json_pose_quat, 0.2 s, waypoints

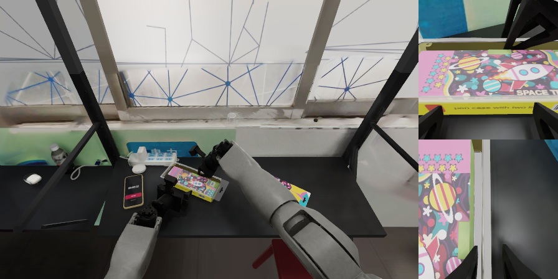R 767 102 40, 23 49 -84, 90 -44 -1, 24. L 677 184 37, 84 -40 -36, -43 -90 0, 88. Base. Camera 155 59 747, 76 1 -64, 0 -100 -1
{"right": {"position": [0.767, 0.102, 0.040], "rotation": [0.155, -0.814, -0.506, -0.239], "gripper": 0.024}, "left": {"position": [0.677, 0.184, 0.037], "rotation": [0.126, 0.804, -0.183, 0.551], "gripper": 0.088}, "base": [0.000, 0.000, 0.000]}

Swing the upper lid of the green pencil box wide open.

{"right": {"position": [0.769, 0.103, 0.034], "rotation": [0.152, -0.815, -0.506, -0.238]}}
